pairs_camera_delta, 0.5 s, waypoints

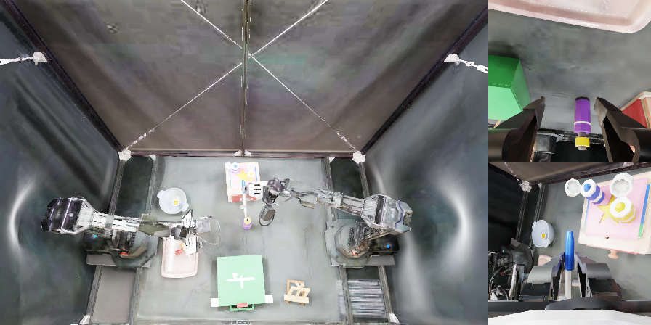R 4 106 1083, -68 11 72, 73 8 68, 13. L -162 305 1130, 56 29 78, -20 -86 47, 52. Camera 1248, 2 -43 -90

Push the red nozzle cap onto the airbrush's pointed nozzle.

R: position x=-6 y=-20 z=+3 rotation rx=-8.5 ry=+7.9 rz=-13.0 grip=-13 | L: position x=-62 y=+31 z=-2 rotation rx=-3.9 ry=-16.3 rz=+5.1 grip=+1
